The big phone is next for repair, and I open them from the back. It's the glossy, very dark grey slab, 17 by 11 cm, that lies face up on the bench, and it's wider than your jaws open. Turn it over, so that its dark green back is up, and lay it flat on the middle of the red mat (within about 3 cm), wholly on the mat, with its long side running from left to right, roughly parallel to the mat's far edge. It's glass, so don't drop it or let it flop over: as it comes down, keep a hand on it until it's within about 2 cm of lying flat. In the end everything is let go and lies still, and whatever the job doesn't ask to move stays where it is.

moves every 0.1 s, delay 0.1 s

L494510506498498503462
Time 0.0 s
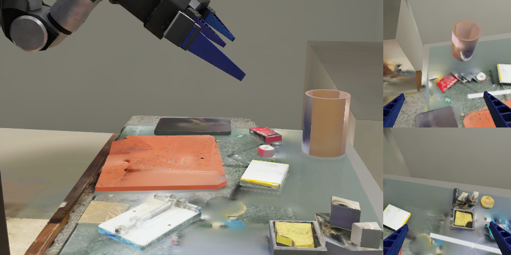C517 R514525392582557506508500400104e409523389 L521530499578559480475500403104e416524521

L487520513496497507462
L484527517495496510476e487496523
L484529518495495510495e487494529
L484530518496496510500
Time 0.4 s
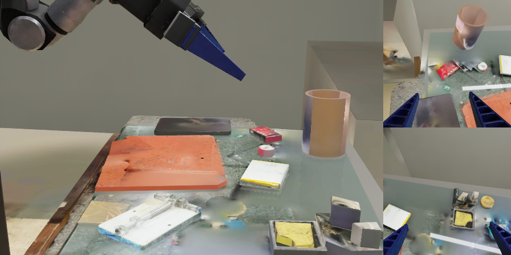C517 R514525392582557506508500400104e409523389 L516539505572566479481490402066e412523526

L489521511497498506500
L490521511496497506500e491495517
L488528512495496509500e491493520
L485534516496496511500
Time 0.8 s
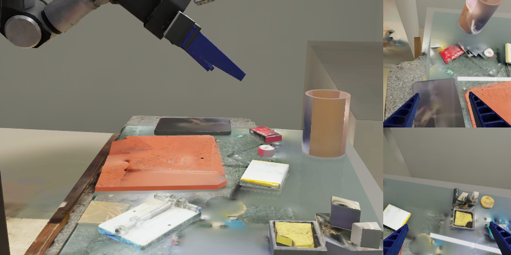C517 R514525392582557506508500400104e409523389 L510551510564574477487481403066e408521532

L491521510497497506500
L493521509497497506500
L493524508496497507500e497496510
L492525509496497507500e497495511
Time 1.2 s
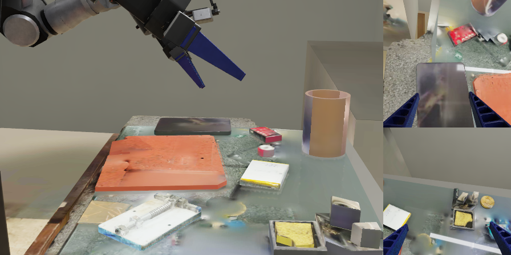C517 R514525392582557506508500400104e409523389 L508559513558578476493475403066e407520534

L493521507497498506500
L495517505498498505500
L498509504
L499507502499499501500
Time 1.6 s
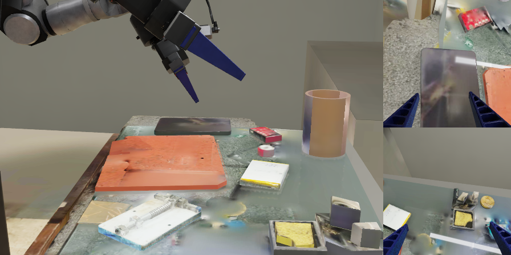C517 R514525392582557506508500400104e409523389 L505565515554581475497472404066e406519536

L498508502498499502500
L497508502498499503500e500497506
L498507502e500497507
L499507502499499501500
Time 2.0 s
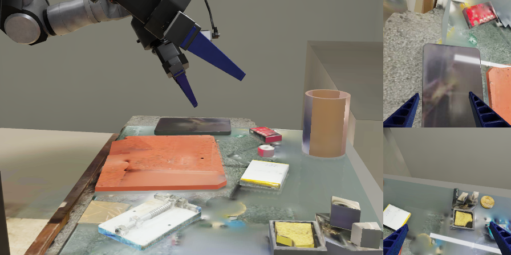C517 R514525392582557506508500400104e409523389 L505568516552581474499470405066e406519537

L498507502499499502500
L498507502499499502500
L499504501
hold
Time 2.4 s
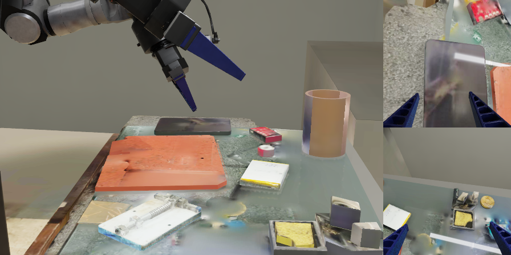C517 R514525392582557506508500400104e409523389 L504571516551582474501469405066e406519538

hold
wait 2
L500505500
L499508499
L498508498
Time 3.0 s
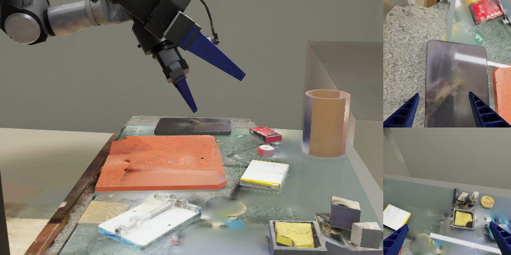C517 R514525392582557506508500400104e409523389 L504572516551582474501469405066e406519537

L499507499
L499507499
L499507498
L499507499
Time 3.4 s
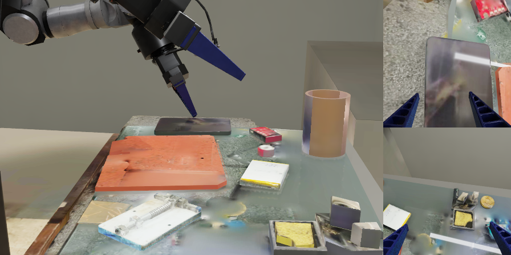C517 R514525392582557506508500400104e409523389 L504575516551582474501469405066e406519537

L499508500e500498504
L499505500e501498505
L498503500
hold
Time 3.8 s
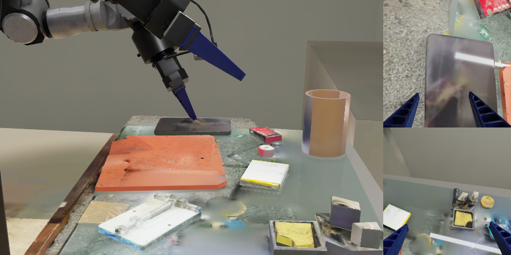C517 R514525392582557506508500400104e409523389 L504576515551582474501469405066e406519538

hold
hold
L499502500
L500503500
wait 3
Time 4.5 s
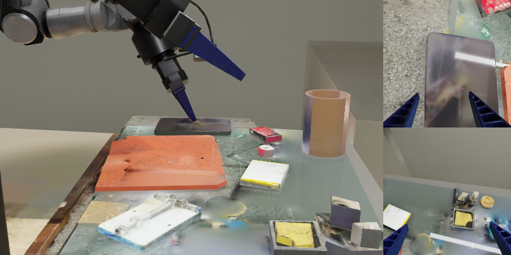C517 R514525392582557506508500400104e409523389 L504577515551582474501469405066e406519538

hold
L500501500
L500503500
L500503500
L499502500
L498502500
L498502500
L498502500
L498502500
L498502500
L498502500
L498502500
L498502500
L498502500
L498502500
L498502500
L498500498
L498499495500498501500
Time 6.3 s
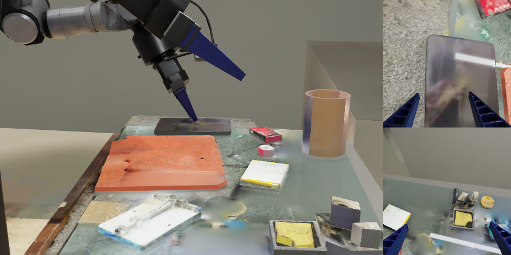C517 R514525392582557506508500400104e409523389 L504577515551582474501469405065e406519537

L499499493
L499498491
L499499491
L500499490
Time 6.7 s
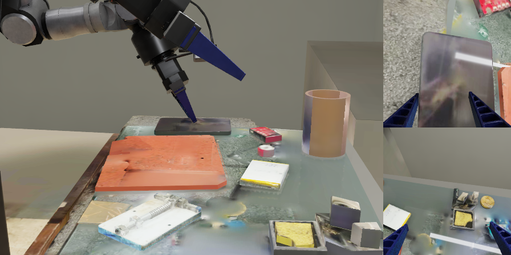C517 R514525392582557506508500400104e409523389 L504577513551582475503469405065e406520536

L500499491e501499503
L499499491e501498504
L499499495
L500499497
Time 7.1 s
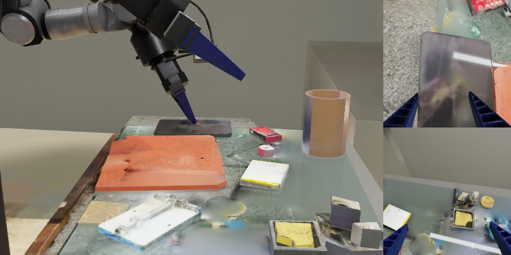C517 R514525392582557506508500400104e409523389 L504577510551582474502469405065e406520536

L500499497
L500499496
L500499495
L500499496
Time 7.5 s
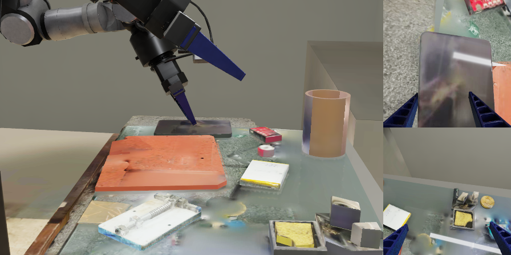C517 R514525392582557506508500400104e409523389 L504577509551582475503470405065e406520536

L500499495e501498504
L500499495e502498505
L500499494
L500499494
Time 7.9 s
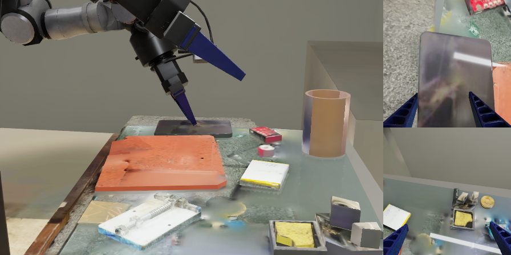C517 R514525392582557506508500400103e409523389 L504577509551583476503470405066e406519537

L500499494
L500499495
L500499495
L500498494
L500498495
L500499495
L500499495
L499499495
L499499495
L500499495
L500499495
L499499495
L499496495497500500500
L500493496496500500500
L500487496491501500500
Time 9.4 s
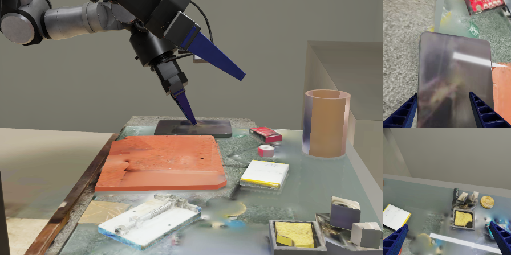C517 R514525392582557506508500400103e409523389 L504576509551582474504468405067e406519538

L501482496488501499500
L502479495486500499493
L502477495485500499493
L502477493486500499488
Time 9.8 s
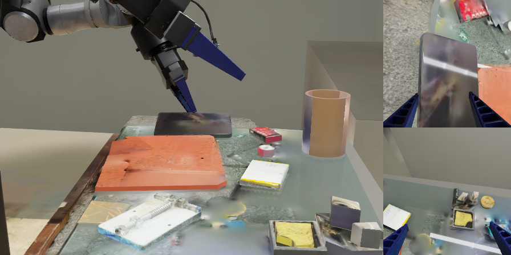C517 R514525392582557506508500400103e409523389 L504568508551575458503449414061e406517541

L502479492488500499490
L503488497495500499487
L503495498499500500491
L503497496500500500495
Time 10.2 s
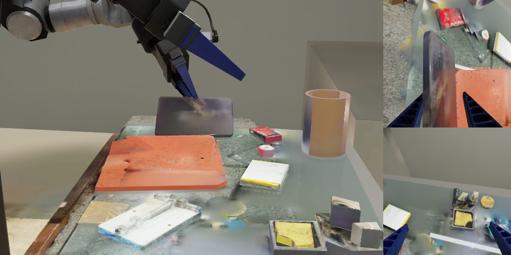C517 R514525392582557506508500400103e409523389 L505563505551571452503442418046e406517542

L502498497
L501498499
hold
hold
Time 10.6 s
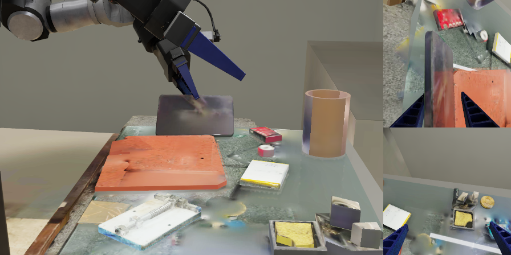C517 R514525392582557506508500400103e409523389 L505563505551571452503443418046e407517542

hold
L502498498500500500483
L502498497500500500483
L501498493500500500475
L499498491500500500482
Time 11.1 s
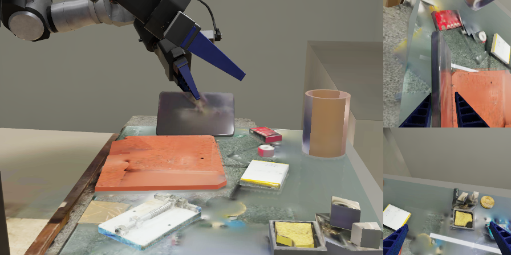C517 R514525392582557506508500400103e409523389 L506563504551571452503443418022e407517541

L499498493500500500479
L499499498500500500487
L499500500500500500489
L499500500500500500489
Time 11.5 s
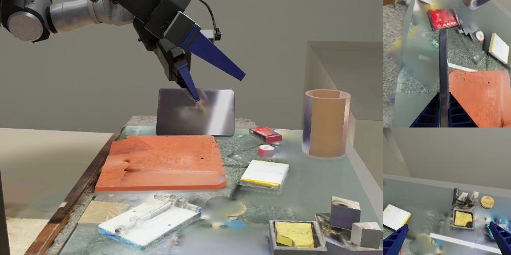C517 R514525392582557506508500400103e409523389 L505562502552571452503443418012e407517541

L499500500500500500489
L499493501
L500486503
L502475499
L502469495
L503479496
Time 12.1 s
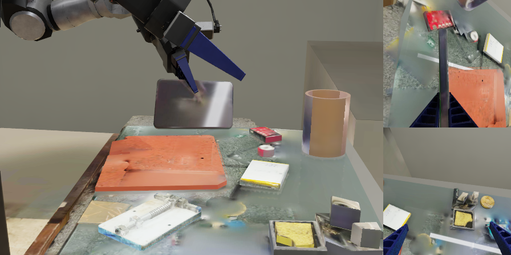C517 R514525392582557506508500400103e409523389 L505554501551571452504442419012e408517542

L503493501
L501499503
L501499503
L501499503
L501499502
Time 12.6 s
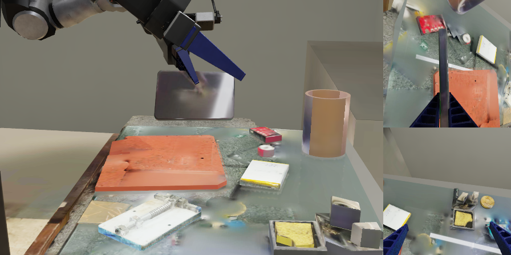C517 R514525392582557506508500400103e409523389 L505552501551571452503442418012e409517543

hold
hold
hold
R502505504502499502460 L499499496503505500490
R504510509503498505460 L497498492507509500490
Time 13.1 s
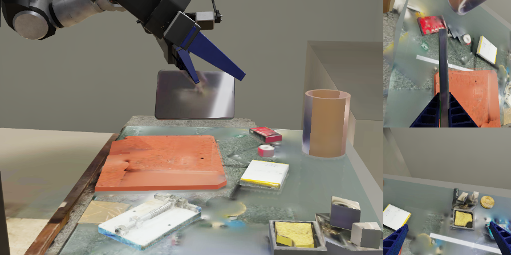C517 R514526393581559508509501400080e411522387 L505552500549573452500445416012e411516544

R506514513505498507460e513495483 L496496486510512499490
R507517517506497508460e515493478 L495496483511514498490
R507519518505496509460 L495496482511515498490
R507519519506496510460 L495497483511515498490
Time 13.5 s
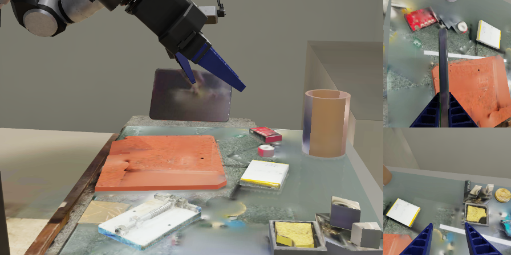C517 R517532399574566515512509401026e416520383 L503551495543579455484458411012e417514546

R506518520507496509474e517492486 L496497483511516497490
R505518519507497509491e515491482 L495497483511516496490
R505518518505497509500 L495498483510515496490
R505517520506496509500 L495498483510515496490
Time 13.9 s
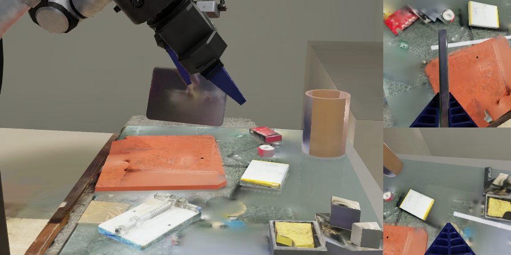C517 R519540407563573525515521403000e422517379 L501550488537583459463473411012e425512546

R504518521507496510500e517492495 L495499483510515495490
R504518520507497510500e517491492 L495499483510515494490
R503517519506497509500 L494500483510515494490
R502516521506496509500 L494499483509515493490
